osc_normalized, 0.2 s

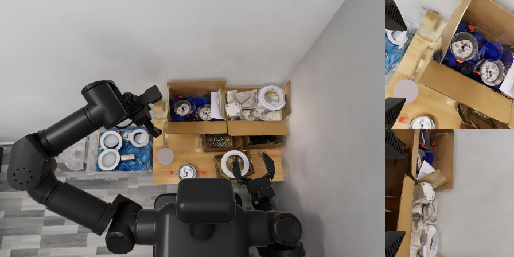R 270 -203 202, 97 16 -18, 17 -99 0, 108. L 398 181 233, 11 -23 -97, -90 -44 0, 101. Camera 59 19 1176, 31 1 -95, -1 -100 -1

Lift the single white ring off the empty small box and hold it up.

[0.001, 0.000, -0.009, -0.003, 0.004, 0.000, -1.00, 0.000, 0.000, 0.000, 0.000, 0.000, 0.000, -0.88]
